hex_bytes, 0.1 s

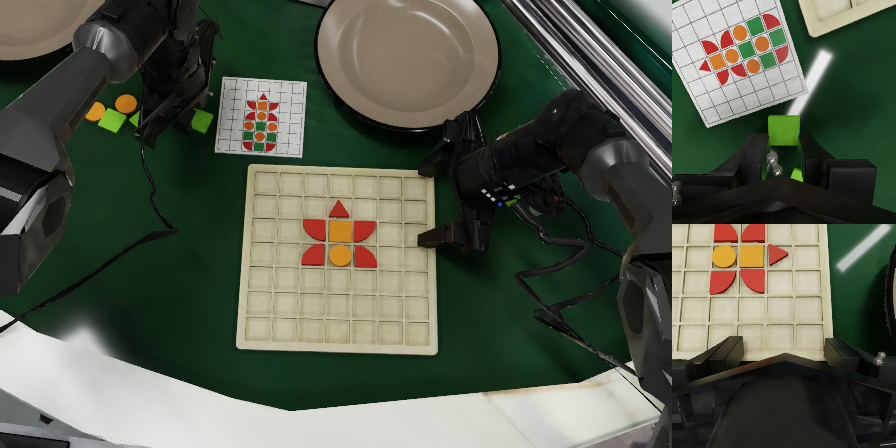R 153 844 359, -51 86 1, 3 0 100, 76. L -130 831 462, 2 100 4, -38 5 -92, 24. Camera 865, 5 93 36, 100 -5 0

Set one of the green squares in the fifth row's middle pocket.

8008008008008008001807FE8047F080D7F68E4DDE
